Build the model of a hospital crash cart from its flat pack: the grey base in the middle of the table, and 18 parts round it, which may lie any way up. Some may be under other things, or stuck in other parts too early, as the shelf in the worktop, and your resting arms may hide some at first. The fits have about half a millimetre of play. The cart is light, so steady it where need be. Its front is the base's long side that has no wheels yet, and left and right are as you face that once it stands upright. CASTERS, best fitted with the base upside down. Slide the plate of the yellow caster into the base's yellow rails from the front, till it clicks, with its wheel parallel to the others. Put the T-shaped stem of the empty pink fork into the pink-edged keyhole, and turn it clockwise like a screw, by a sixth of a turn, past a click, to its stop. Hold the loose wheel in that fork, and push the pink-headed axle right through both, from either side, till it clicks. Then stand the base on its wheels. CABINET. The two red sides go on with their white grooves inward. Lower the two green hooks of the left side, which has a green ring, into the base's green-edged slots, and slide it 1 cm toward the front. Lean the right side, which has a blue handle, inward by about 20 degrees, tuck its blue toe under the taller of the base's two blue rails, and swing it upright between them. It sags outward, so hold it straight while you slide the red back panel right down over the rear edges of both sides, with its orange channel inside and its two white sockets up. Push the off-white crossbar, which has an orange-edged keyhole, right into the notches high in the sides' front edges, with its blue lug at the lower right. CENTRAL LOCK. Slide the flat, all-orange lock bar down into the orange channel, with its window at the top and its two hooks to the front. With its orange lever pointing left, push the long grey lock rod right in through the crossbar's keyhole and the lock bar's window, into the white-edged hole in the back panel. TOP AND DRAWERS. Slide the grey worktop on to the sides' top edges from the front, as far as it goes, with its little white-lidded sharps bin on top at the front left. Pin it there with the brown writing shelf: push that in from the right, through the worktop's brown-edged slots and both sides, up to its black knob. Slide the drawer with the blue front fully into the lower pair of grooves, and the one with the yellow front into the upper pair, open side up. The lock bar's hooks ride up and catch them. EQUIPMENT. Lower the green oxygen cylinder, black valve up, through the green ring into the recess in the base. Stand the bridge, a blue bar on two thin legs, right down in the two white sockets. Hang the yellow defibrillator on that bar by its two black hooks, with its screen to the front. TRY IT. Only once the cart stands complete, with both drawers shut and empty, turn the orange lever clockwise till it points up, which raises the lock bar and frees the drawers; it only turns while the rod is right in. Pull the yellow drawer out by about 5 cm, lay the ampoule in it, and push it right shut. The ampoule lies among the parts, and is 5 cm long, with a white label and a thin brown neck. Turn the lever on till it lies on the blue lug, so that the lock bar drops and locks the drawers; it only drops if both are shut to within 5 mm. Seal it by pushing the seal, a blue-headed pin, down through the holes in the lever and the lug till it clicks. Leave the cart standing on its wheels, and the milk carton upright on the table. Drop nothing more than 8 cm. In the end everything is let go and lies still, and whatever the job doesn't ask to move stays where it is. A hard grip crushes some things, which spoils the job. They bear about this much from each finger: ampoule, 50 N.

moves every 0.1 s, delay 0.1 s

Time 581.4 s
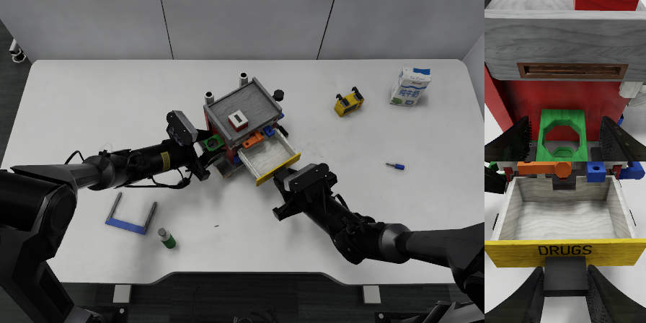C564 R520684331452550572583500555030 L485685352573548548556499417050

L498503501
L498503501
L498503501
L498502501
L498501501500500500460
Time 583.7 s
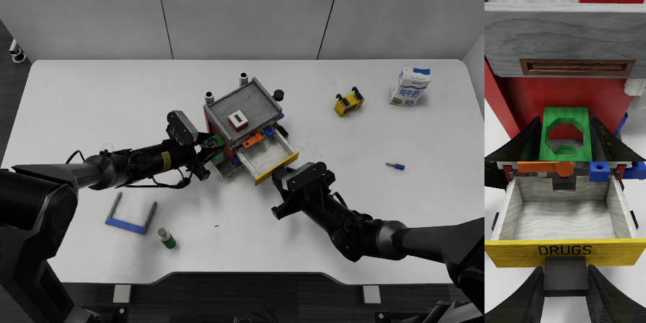C564 R519685331452551572583499556030 L484686352572549549556499417032

R497496505
R497495505
R497494505
R498495505
R498495505503500502490
R497495505503500502490
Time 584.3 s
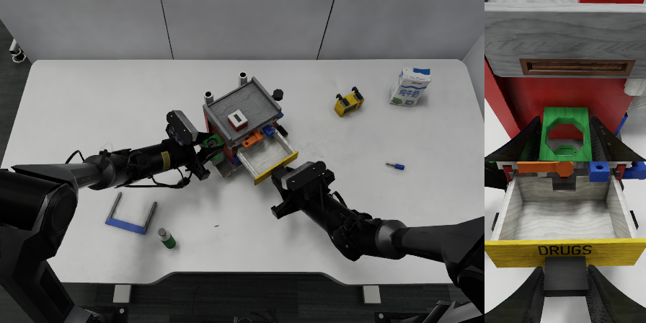C564 R519685332452551571582499557030 L484686353572549549557499418032

R496495504
R497494504
R497494504
R497495505
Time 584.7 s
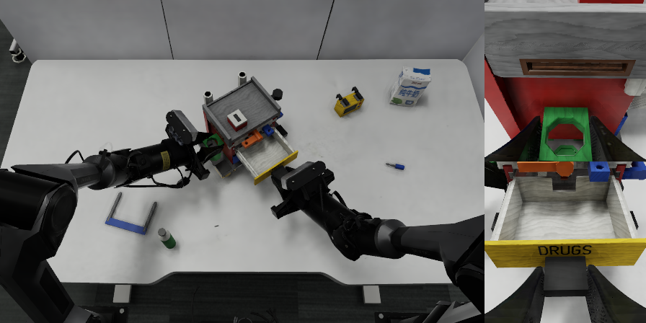C564 R519685332451550572582499557030 L484686353572549549557499418032

R497495506501501501490
R496496506
R496497506
R497497506 L502500499
R497497505 L503500498
R498497505 L503500498
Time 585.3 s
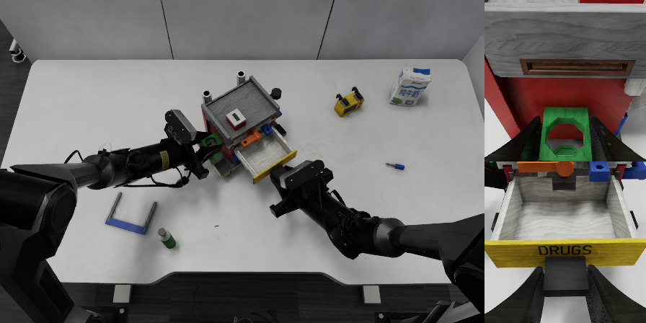C564 R518685333451550571582499557030 L483686353571549550557499418032

R498497505 L503500498
R498497505 L503500498
R498497505 L503500498
R498497505 L503500498
R498497505 L503500498
R498497505 L502500498
R499497503 L502500498
R500497501 L502500498
R501497499 L502500498
R502496498 L502500498
R502497499 L502500498
R501497501501499501490 L502500499
R500497501
R500497501
R500497500
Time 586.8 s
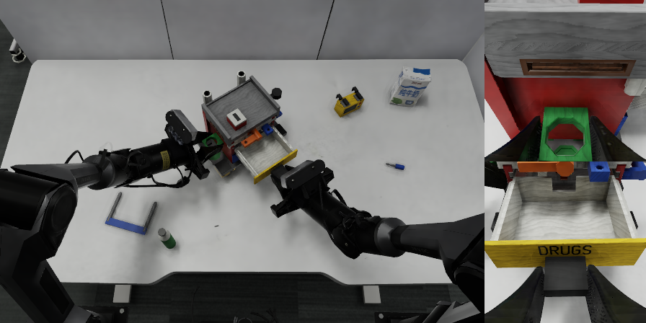C564 R518685333451550571582498557030 L484686353571549550558499418032

R500497500
R500497500
R500497500
R500497500
R500497500
R500496501
R500496502
R500496502
R500497502
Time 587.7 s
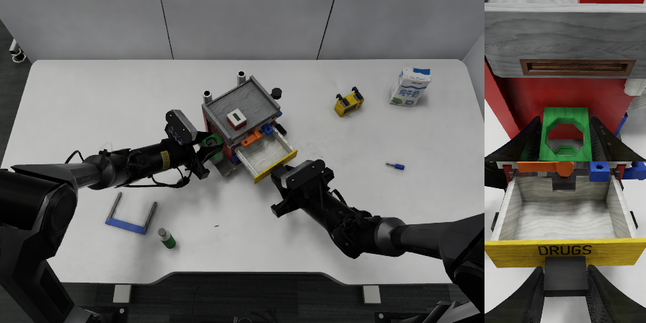C564 R518685333451550571582498557030 L484686353571549550558499418032

R499496502
R498496503
R498495504
R497495504
R498495505
R498494505502500502490
R497494505
R496494504
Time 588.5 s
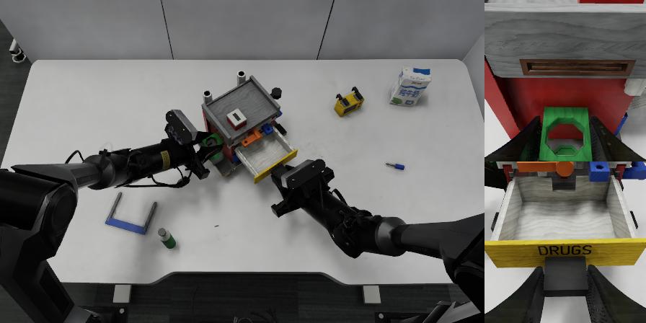C564 R519685333451550571582498558030 L484686353571550550558499418032

R495493504
R495493504
R496493505
R497492506
R497493506
R497494506
R496494506
R495495507
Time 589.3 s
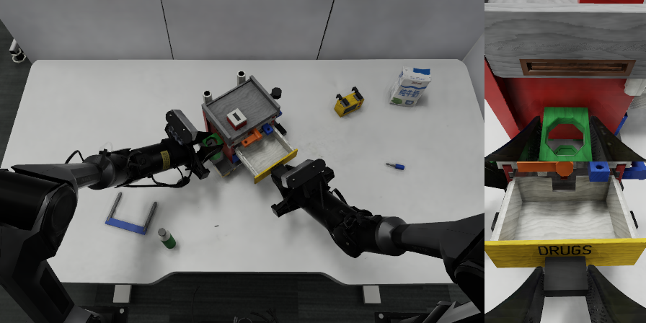C564 R519685333451550571582498558030 L484686353571550550558499418032

R494495507
R494496507501500501490
R494496507
R494496507
R494496507
R494496506
R494496506
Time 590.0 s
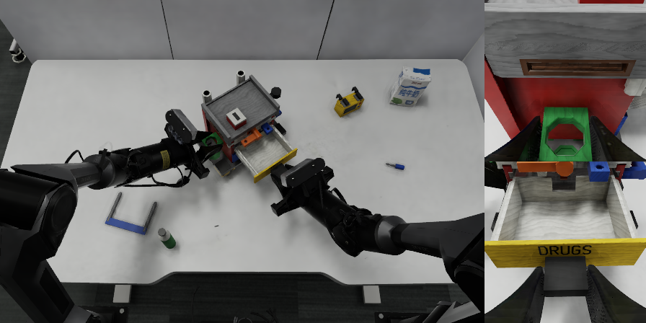C564 R518685333451551571582499558030 L484686353571550550558499419032

R495496506 L501500498
R495496506 L501500498
R494496506 L501500498
R496496504
R498496502 L501500498
R500496501 L501500498
R501497500 L501500498
R501497501 L501500498
R501497501
R501497501 L501500498
R501496501
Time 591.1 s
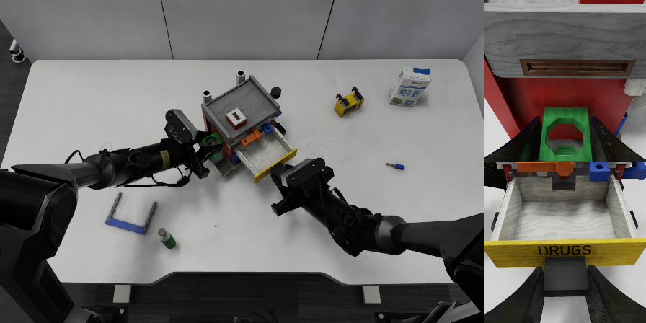C564 R518685333450551571581499558030 L484686353571550550558499419032

R501497501
R501497501
R500496501
R500497501
R500497501
R499496502
R499497502
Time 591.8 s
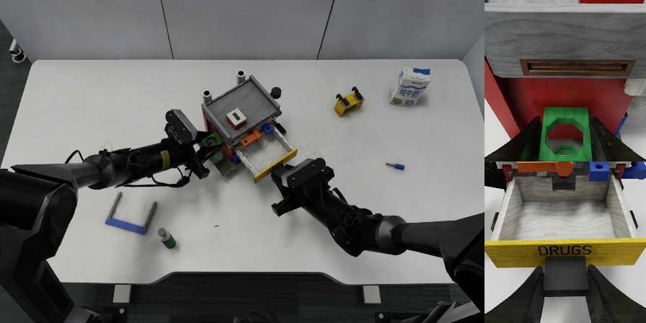C564 R519685333450550571581499558030 L484686353571550550558499418032

R499497502
R499496502
R498496503
R497496504
R497496504
R496495504
R495495504
R495494504
R495493504502500501490
R496493505
R497493505
R497493506
R497494506
R497495506
R496495506
R495495505
R495495505
R495495506
R495496507
R494496508501500501490
R494496508
R494496508
R494496508
R495496508
R495496508
R495496508
R495497508
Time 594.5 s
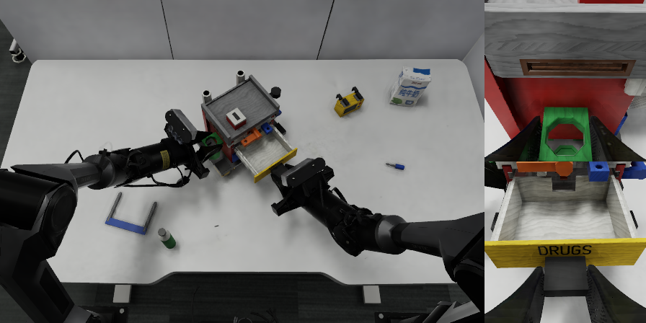C564 R518685333450550571581499558030 L483686353571550550558499419032

R495497507
R495496507
R496495504
R498493502
R498493502
R499492500502500502490
R500491497502500502490
R501491497502500502490
R501490496503500502490
R503493493 L498500502
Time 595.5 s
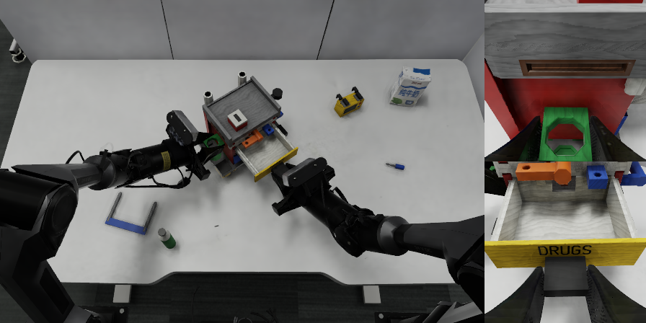C564 R519684333450549571582499558030 L484686352572549549557499418032

R502491494503500502490 L497500503
R500491496503500502490 L496500504
R499492498503500502490 L495500505
R498492499 L494500505499497500490
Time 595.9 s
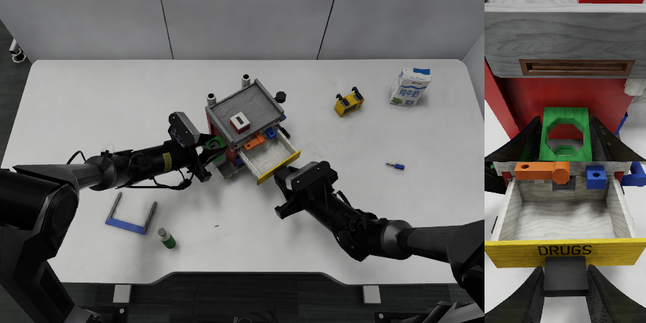C564 R520684332450549571582499558030 L485686351573549548555499416032

R498492500 L494500505
R498491500 L495500505
R498492500 L495500505
R499493501 L495500504
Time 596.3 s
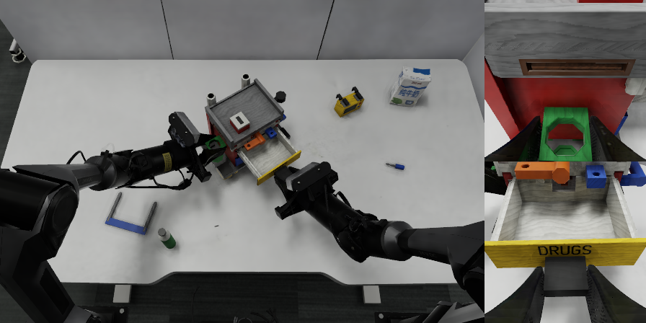C564 R520684331450549572582500557030 L485686351573549548555499417032

R498494501 L496500504
R498494502 L496500504
R498494502 L497500503
R499495502 L497500503
